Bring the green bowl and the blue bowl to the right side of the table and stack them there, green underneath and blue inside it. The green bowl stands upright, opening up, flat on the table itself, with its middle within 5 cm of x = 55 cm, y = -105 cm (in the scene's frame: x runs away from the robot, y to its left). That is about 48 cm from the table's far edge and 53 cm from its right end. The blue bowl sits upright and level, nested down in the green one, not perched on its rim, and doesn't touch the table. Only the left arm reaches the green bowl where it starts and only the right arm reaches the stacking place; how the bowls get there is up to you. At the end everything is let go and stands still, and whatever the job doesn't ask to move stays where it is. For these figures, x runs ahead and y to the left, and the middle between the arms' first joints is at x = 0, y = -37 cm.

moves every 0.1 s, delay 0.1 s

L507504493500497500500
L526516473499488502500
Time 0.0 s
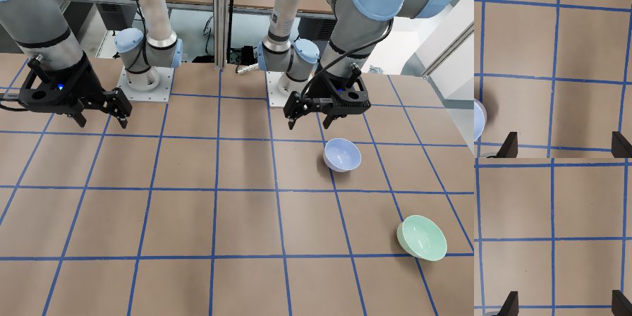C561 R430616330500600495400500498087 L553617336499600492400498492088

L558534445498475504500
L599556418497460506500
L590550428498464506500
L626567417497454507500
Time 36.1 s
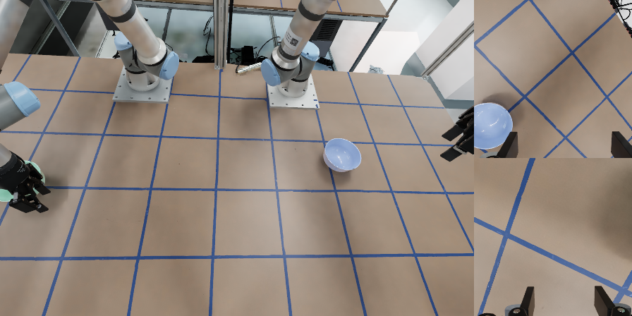C561 R377675297511597479456524586060 L626605316485597482438476425087

R606501457500482500500
R646502453500477500500
R615502467501482500500
R658503468501476500500
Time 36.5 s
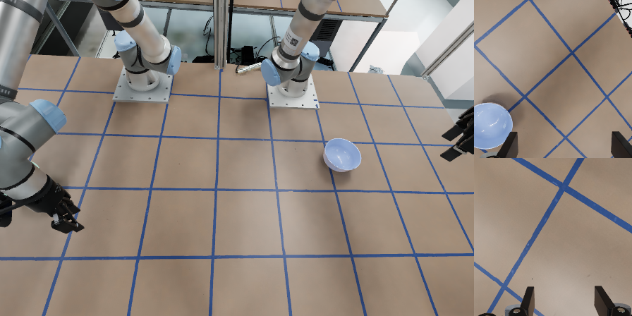C561 R406675285514597481442524578060 L626605316485597482438476425087

R624503479501482500500
R667504484501476500500
R631504492500481500500
R673505502500476500500
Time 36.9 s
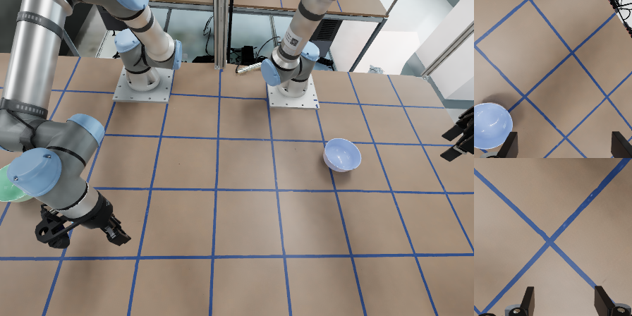C561 R435675280517597484431523568060 L626605316485597482438476425087

R635505506500481500500
R602505507500486500500
R636506521501481500500
R606505519501486500500
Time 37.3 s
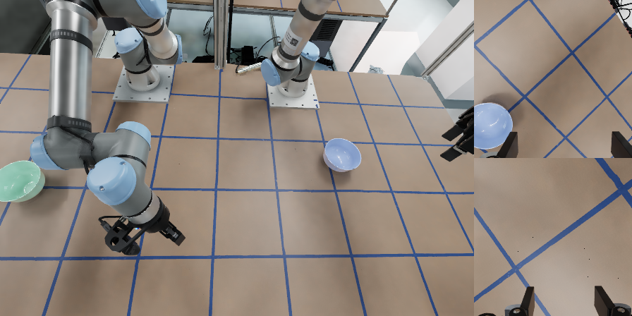C561 R471676280520597487420524555060 L626605316485597482438476425087

R656507538501479500500
R625507534500483500500
R662509556500478500500
R625508547500483500500
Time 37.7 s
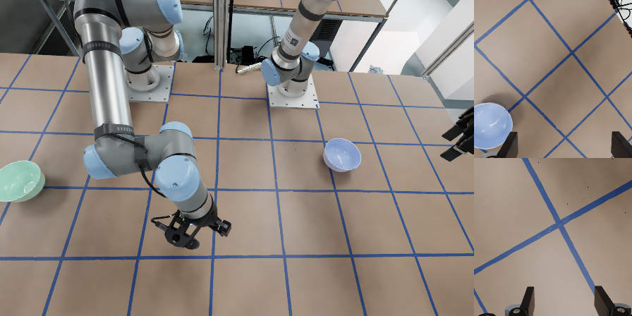C561 R504677287522597490412524542060 L626605316485597482438476425087

R593506538500487500500
R619508559500483500500
R591507547501487500500
R628509576501481500500
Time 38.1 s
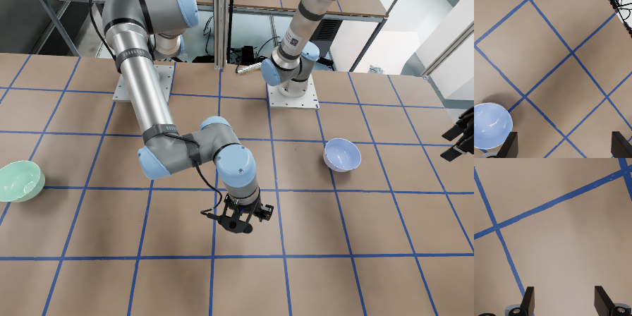C561 R528678297523597492408524531060 L626605316485597482438476425087

R601508563501485500500
R624509588500481500500
R594508570500486500500
R609509591500483500500
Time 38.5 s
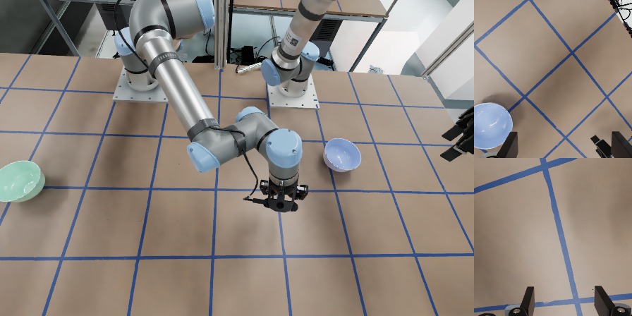C561 R555679313524597496405524518060 L626605316485597482438476425087

R581508571500487500500
R592509588500485500500
R593510598500484500500
R574509580500487500500
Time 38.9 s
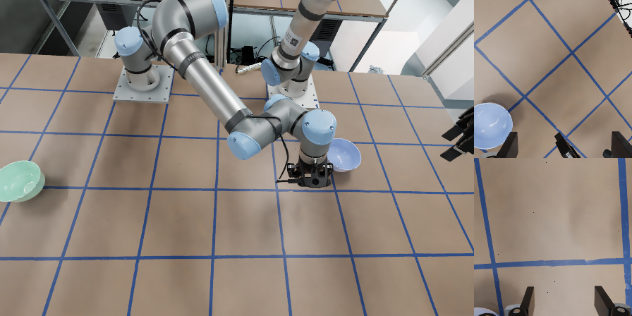C561 R578680332524597498403524506060 L626605316485597482438476425087

R571509583500487500500
R559508574500489501500
R547507561500491501500
R532506543500494501500
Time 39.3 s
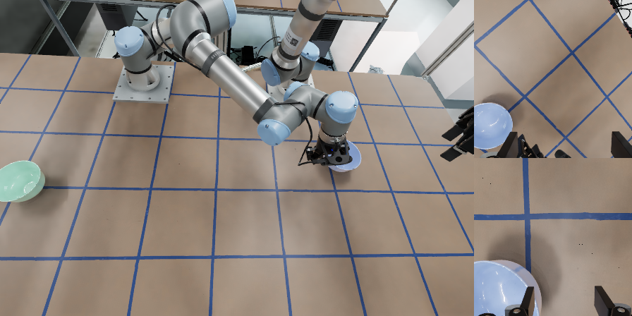C561 R596682351524597501403524496060 L626605316485597482438476425087

R519505527501496500500
R510504515
R505504508
R502503505
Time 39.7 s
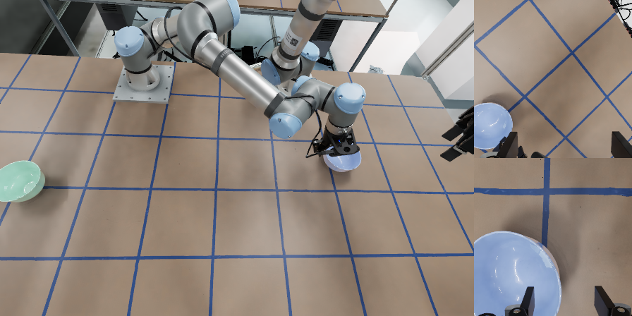C561 R602682359524597502403524492060 L626605316485597482438476425087

R501503503
R500503502
R500502501
R500502501
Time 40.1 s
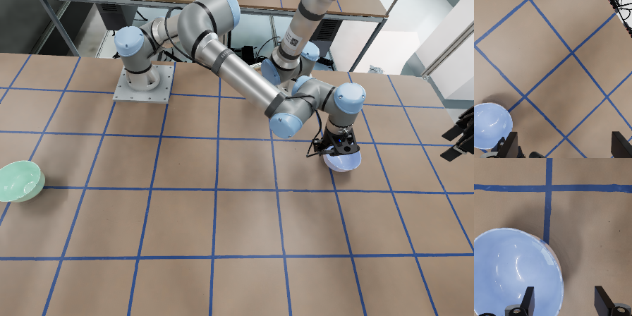C561 R602683360524597503403525491060 L626605316485597482438476425087

hold
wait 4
R502510502
R508530506
R511540509
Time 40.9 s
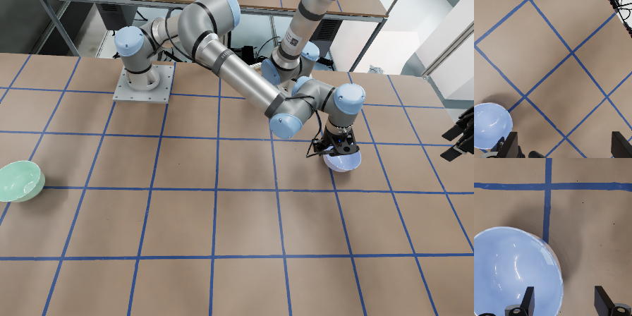C561 R602684361524597503403524491060 L626605316485597482438476425087

R510535508
R507525506
R504514503
R502507501
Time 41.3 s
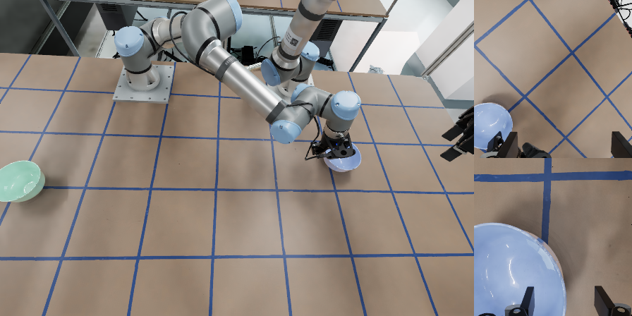C561 R604692362524597503403524491060 L626605316485597482438476425087

R501503500
hold
hold
hold
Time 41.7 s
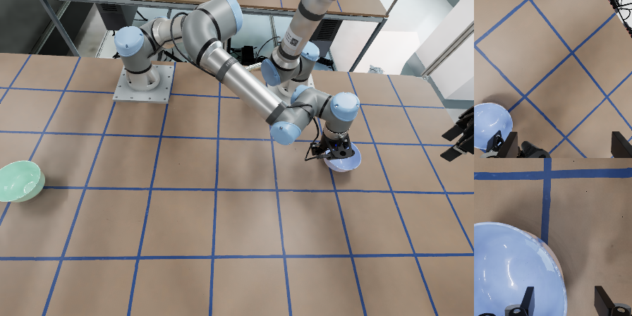C561 R605693363524597503403524491060 L626605316485597482438476425087

hold
R500500500500500500460
R500500500500500500460
R500500500500500501460
hold
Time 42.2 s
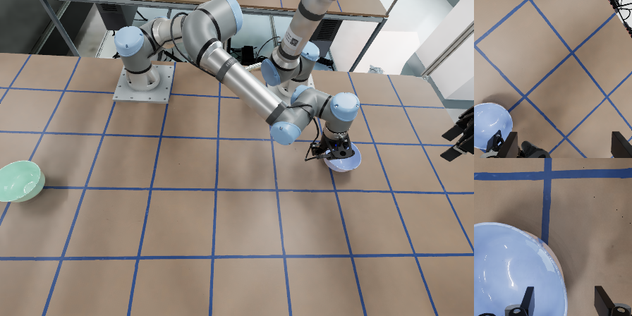C561 R605693362524597503403524491048 L626605316485597482438476425087

R500500500500500500460
R500499500500500500467
R500499500500500500480
R500499500500500500480
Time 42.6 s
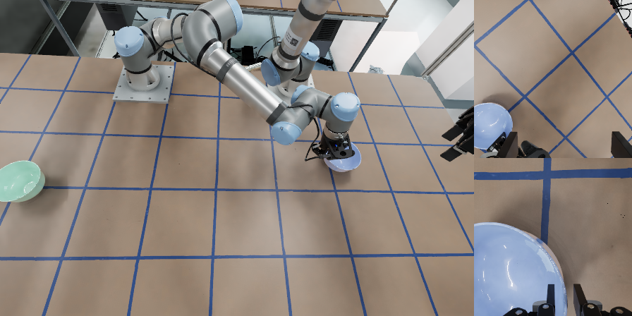C561 R605694362524597503403524491016 L626605316485597482438476425087

R500499500500500500487
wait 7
R500487500
R500474500
R500456500
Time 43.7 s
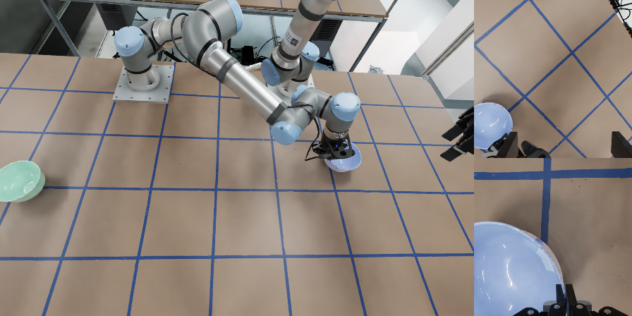C561 R605693363523597503403524491004 L626605316485597482438476425087

R501440500
R500433500
R500430500
R500446500
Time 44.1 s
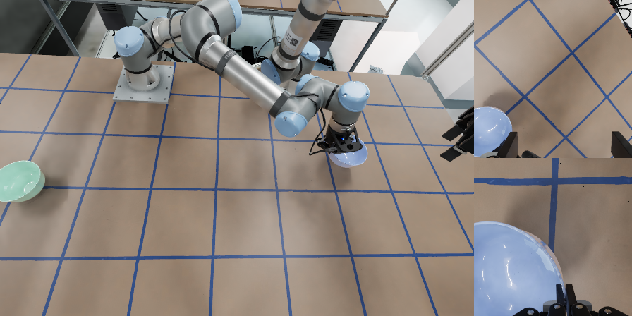C561 R605679362524597503403524491004 L626605316485597482438476425087

R500463501
R500478501
R500489501
R500494500
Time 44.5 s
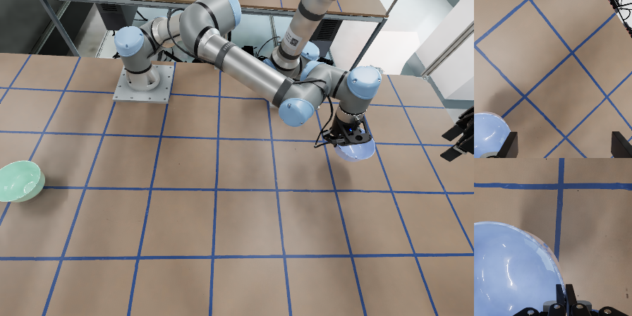C561 R605670363524597503403524491004 L626605316485597482438476425087

R500496500
R500498500
hold
hold
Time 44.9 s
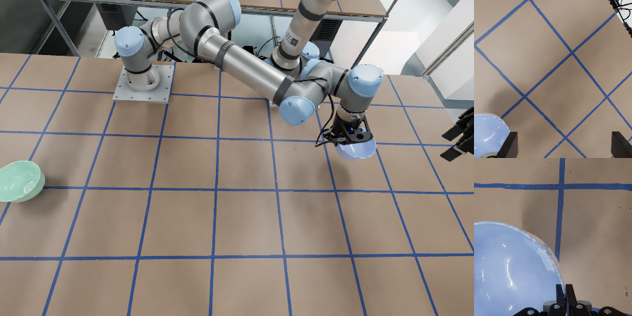C561 R605669363524597503403524491004 L626605316485597482438476425087

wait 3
R496501495
R486500479500503500496
R468498455500506500496
R445496426500511500496
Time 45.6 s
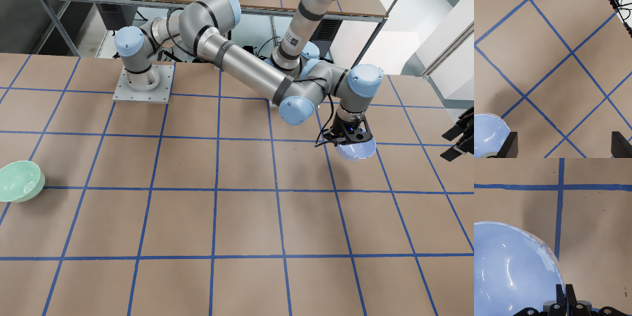C561 R603669360524597502403524492004 L626605316485597482438476425087

R418494398500516500496
R429495414500513500496
R405494397500517500496
R426496424500513500496
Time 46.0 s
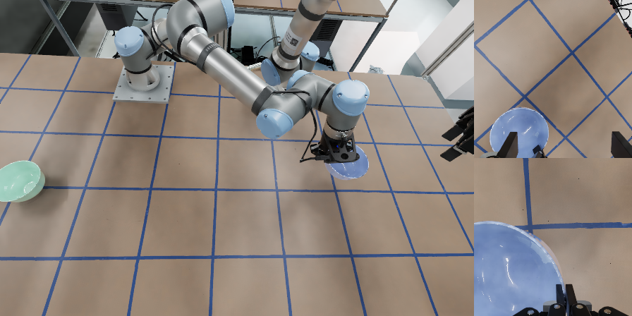C561 R586668339524597500403524503004 L626605316485597482438476425087

R397495404500517500496
R418496427500513500496
R382495407500518500496
R406496429500514500496
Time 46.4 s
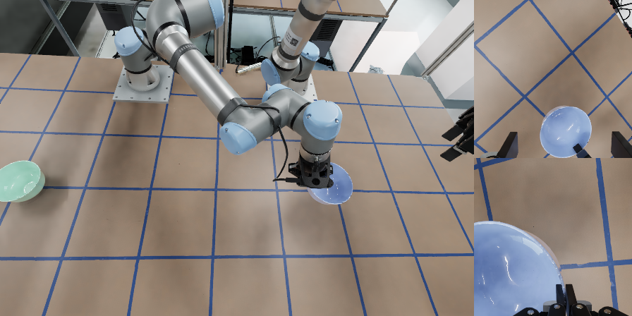C561 R565667319523597497404524515004 L626605316485597482438476425087

R366495412500520500496
R393496433500515500496
R351495421500521500496
R382496441500516500496
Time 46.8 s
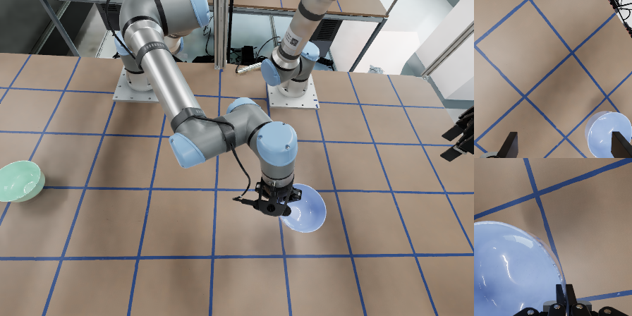C561 R537666300523597493407524529004 L626605316485597482438476425087

R339496433500522500496
R373497451500518500496
R404498466500513500496
R367498464500518500496
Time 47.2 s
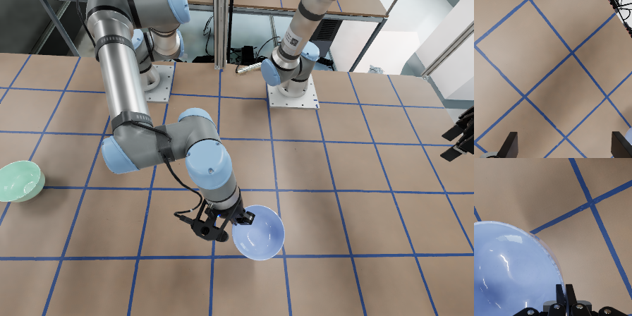C561 R508665287521597490412524542004 L626605316485597482438476425087

R395499474501514500496
R340499472501522500496
R371499481500518500496
R327499488500524500497
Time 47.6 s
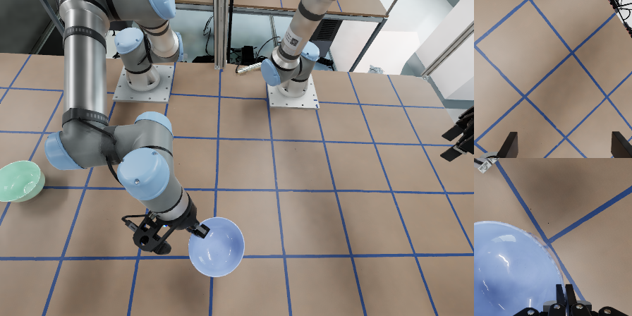C561 R474665279519597487420523555003 L626605316485597482438476425087

R366500494500518500497
R399500498500514500497
R368501508500518500497
R398501508500515500496
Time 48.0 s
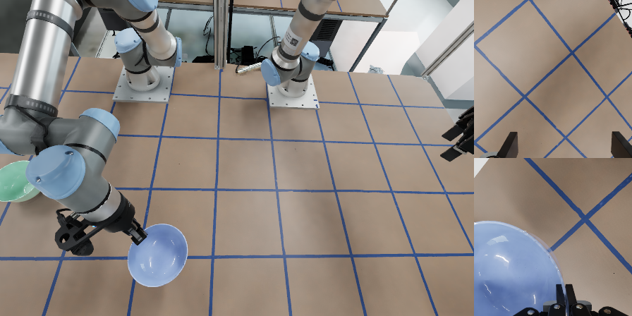C561 R446664277517597485428523566003 L626605316485597482438476425087

R351502523500522500497
R382502521500517500497
R349503539500523500497
R385503533500518500497
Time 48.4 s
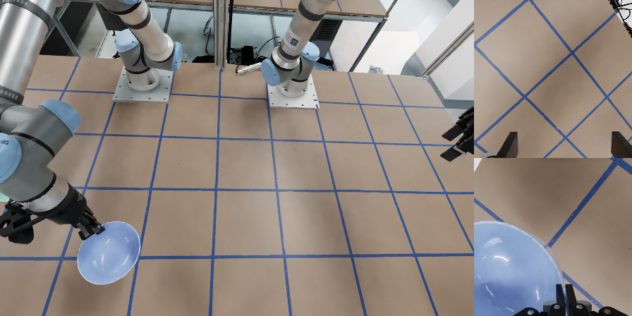C561 R412665282514597482440523577003 L626605316485597482438476425087

R360504551500523500497
R395504542500518500497
R376505560500522500497
R407504548500517499497
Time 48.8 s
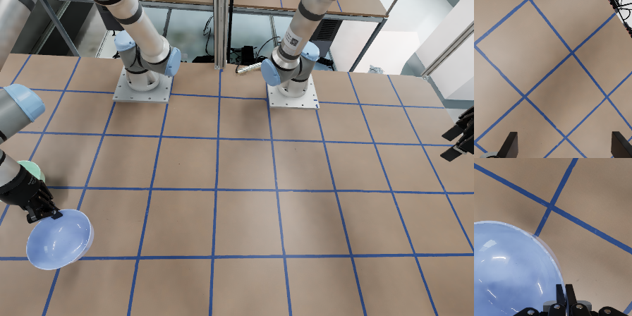C561 R385665291511597480453523585003 L626605316485597482438476425087

R392506566500520500497
R386508581499523500497
R408507568499519500497
R407509578499521500497
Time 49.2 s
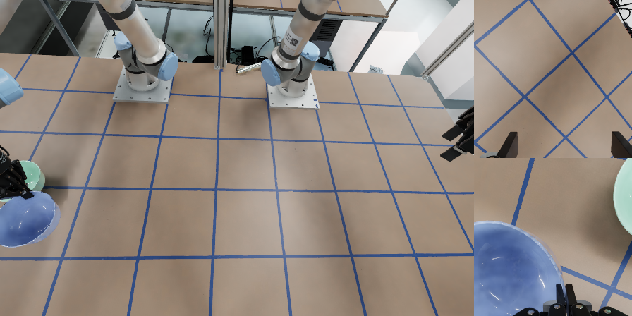C561 R356667308507597478470523592003 L626605316485597482438476425087

R414509581500521500497
R419510584500521500497
R429510581500519500497
R443509571500516500497
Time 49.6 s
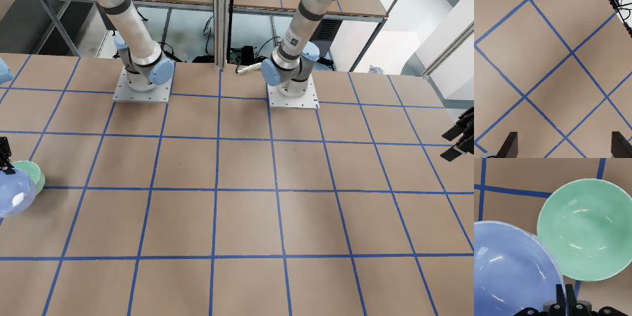C561 R336669327503597477486524596003 L626605316485597482438476425087

R460507553500512500497
R475505535500508500497
R486503520500505500497
R492502510
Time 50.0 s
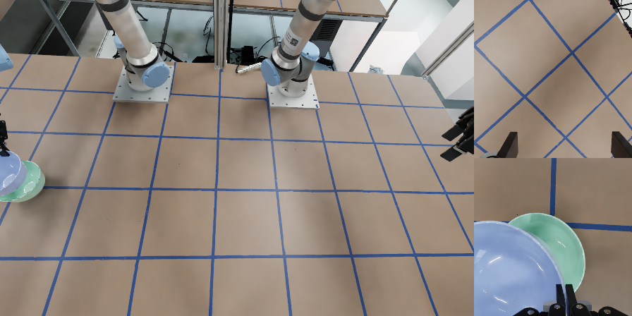C561 R327670339501597476495524597003 L626605316485597482438476425087

R496501505
R498501503
R499500502
R499500501
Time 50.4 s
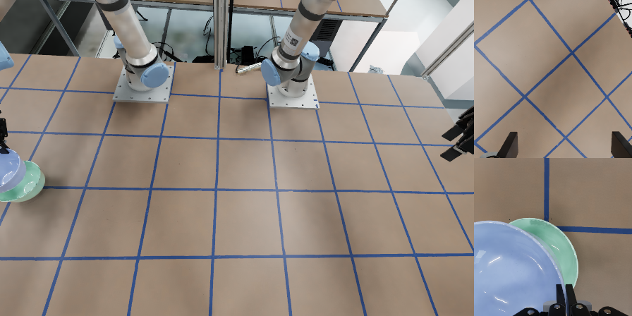C561 R326671340501597476496524597003 L626605316485597482438476425087

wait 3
R500505500
R500510500
R500515500
R500519500
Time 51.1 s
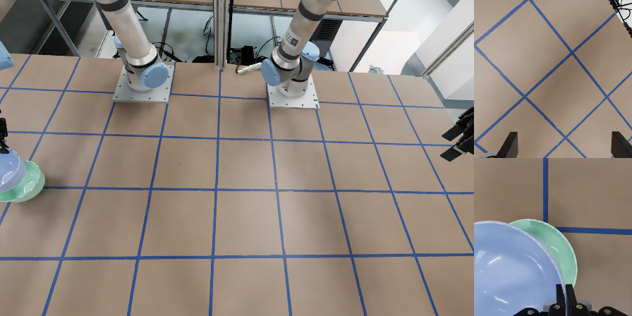C561 R326671341501597476496524597003 L626605316485597482438476425087

R500521500
R500522501
R500522501
R500522501
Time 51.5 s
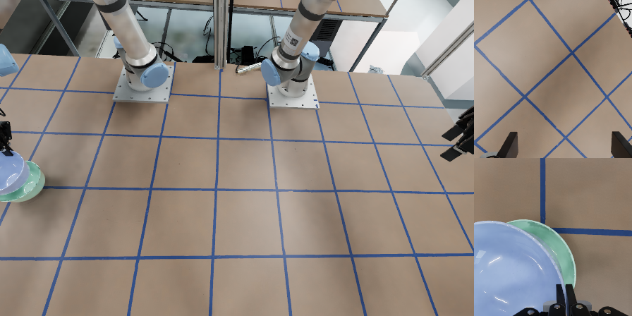C561 R326676341501597476496524597003 L626605316485597482438476425087

R500522501
R500522501
R500522501
R500522501
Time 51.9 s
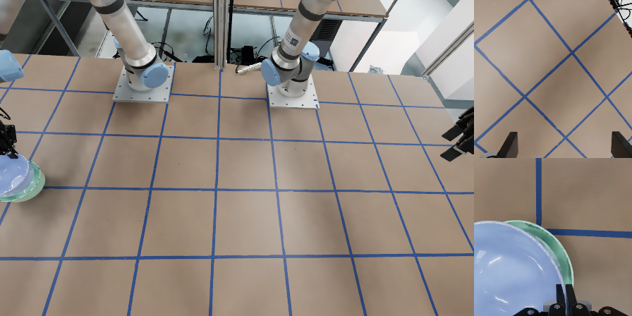C561 R326681341501597476496524597003 L626605316485597482438476425087

R500521501
R501520501
R501517501
R501514500
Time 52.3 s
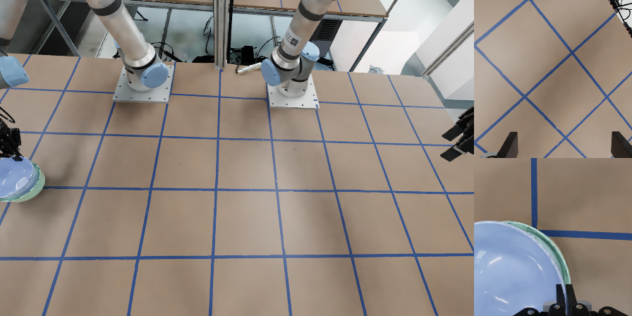C561 R326686341501597476496524597003 L626605316485597482438476425087

R500510500500500499527
R500507500500500499527
R500505500500500500527
R500503500500500500527
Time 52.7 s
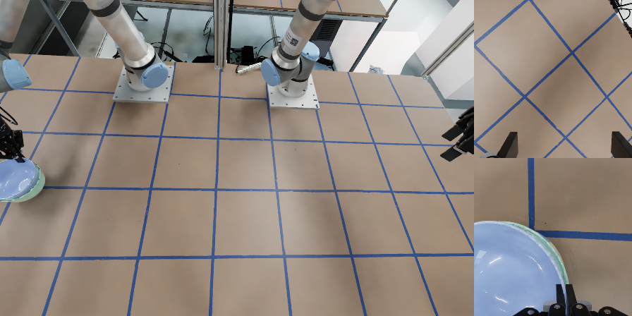C561 R326688341501597476496524597013 L626605316485597482438476425087

R501502500500500500517
hold
R501490503500500500517
R500478506500500500517
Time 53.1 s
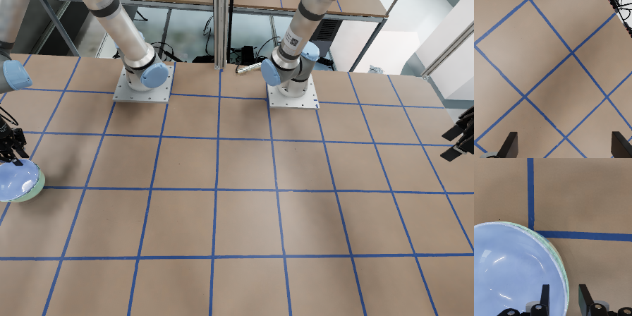C561 R326688341501597476496524597030 L626605316485597482438476425087

R500460510500500500540
R499445513500500500540
R498437514500500500540
R499435515500500500540
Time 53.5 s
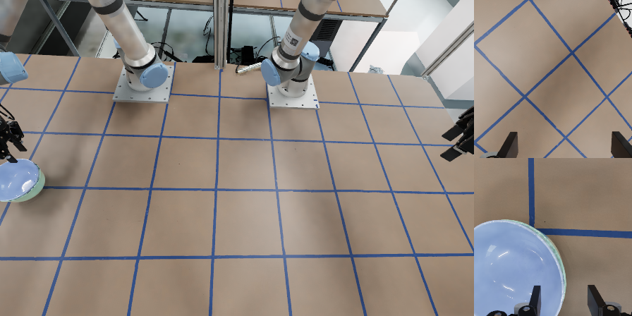C561 R326679344501597476497524597058 L626605316485597482438476425087

R499449512500500500529
R500464508500500500517
R500478505499500500510
R500488502
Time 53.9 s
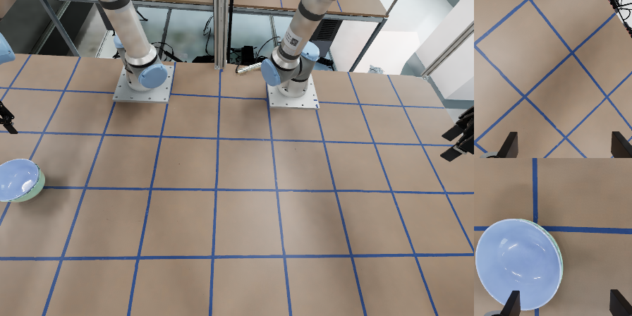C561 R326669346501597477497523597086 L626605316485597482438476425087

R499493501
R499495500
R499496500
R500498500
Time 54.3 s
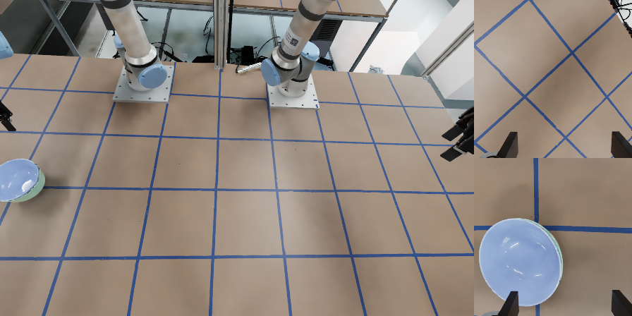C561 R326667347502597476497524597087 L626605316485597482438476425087

hold
hold
hold
hold
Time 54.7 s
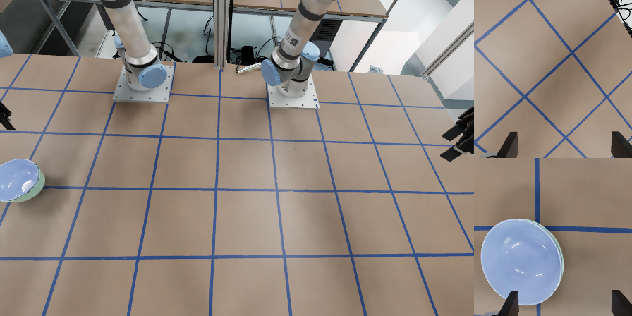C561 R326666347501597476497525597087 L626605316485597482438476425087

hold
hold
hold
hold
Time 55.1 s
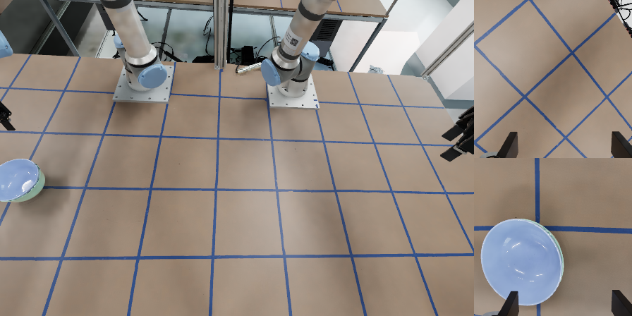C561 R326666347501597475497525597087 L626605316485597482438476425087

hold
hold
hold
hold
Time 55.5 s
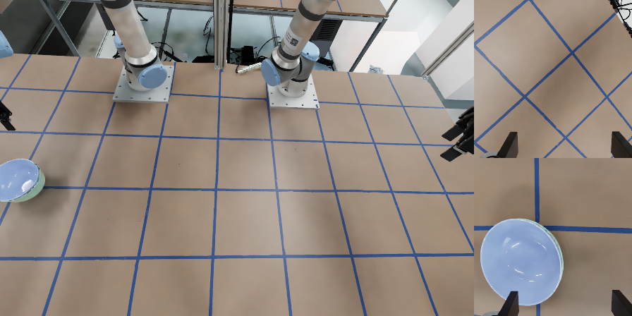C561 R326666347501597476497524597087 L626605316485597482438476425087

hold
hold
hold
hold
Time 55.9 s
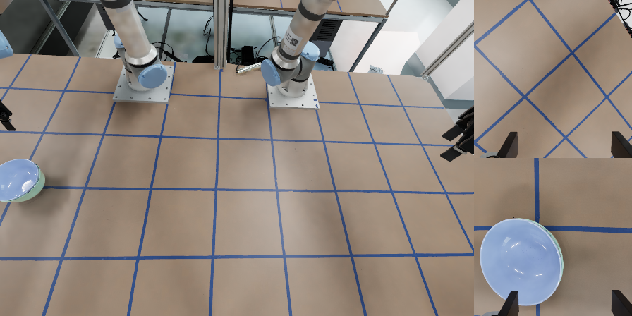C561 R326667347501597476497524597087 L626605316485597482438476425087

done
